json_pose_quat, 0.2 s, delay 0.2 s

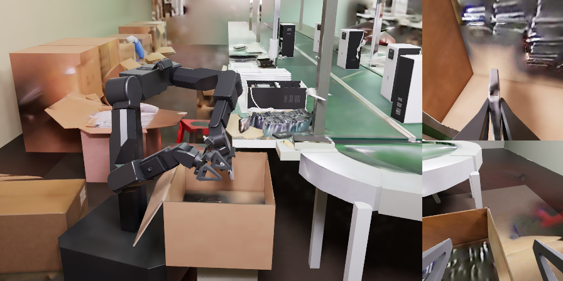R 488 -346 25, 94 2 -34, 2 -100 1, 99. L 422 -56 -93, 21 35 -91, -93 -20 -29, 13. Camera 902 -1604 631, -32 88 -34, 94 34 0
{"right": {"position": [0.488, -0.346, 0.025], "rotation": [0.002, -0.818, -0.010, -0.575], "gripper": 0.099}, "left": {"position": [0.422, -0.056, -0.093], "rotation": [0.206, -0.775, 0.596, 0.024], "gripper": 0.013}}

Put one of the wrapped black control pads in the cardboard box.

{"left": {"position": [0.415, -0.062, -0.187], "rotation": [0.201, -0.788, 0.580, 0.032], "gripper": 0.000}}
